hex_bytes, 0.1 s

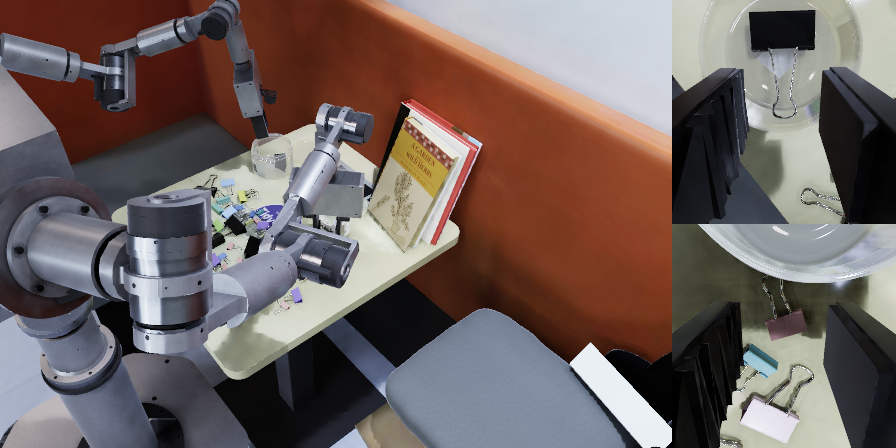R -22 904 914, 0 100 0, 99 0 -13, 35. L -180 820 1192, 14 99 2, 10 0 -99, 30. Camera 939, 0 69 72, 100 1 0

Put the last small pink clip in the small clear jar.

80080A8617F97FC809840800800800800800800973
